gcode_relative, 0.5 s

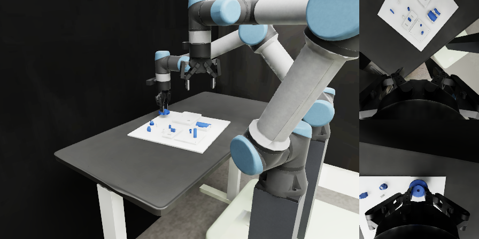R 712 -10 58, -1 0 -100, 14 -99 0, 31. L 326 254 288, -4 1 -100, -67 -74 2, 85. Camera -154 1055 527, 54 -76 -37, -81 -58 0

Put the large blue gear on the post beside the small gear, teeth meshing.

T1 G91 G1 X-10.9 Y23.1 Z6.4 A0.0 B0.0 C0.0 S0.3
